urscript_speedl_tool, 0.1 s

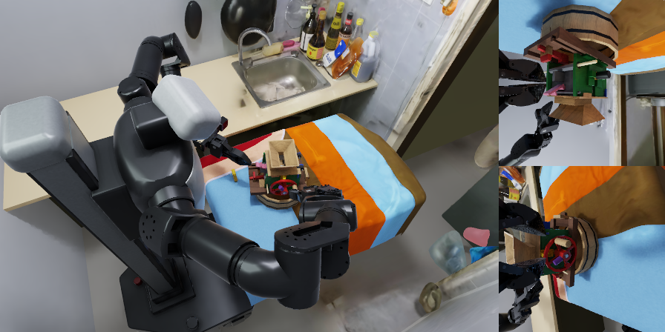R 167 922 542, -23 74 63, -96 -8 -26, 39. L -7 976 697, 87 11 -49, 10 -99 -5, 0. Camera 1146, 0 82 57, 100 0 0

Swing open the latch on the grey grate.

speedl(in_tool([0.094, -0.034, 0.022, -0.03, -0.23, 0.78]), a=5) # right
rq_move(145) # right
speedl(in_tool([-0.006, 0.003, 0.004, 0.00, 0.00, 0.00]), a=5) # left
rq_move(255) # left
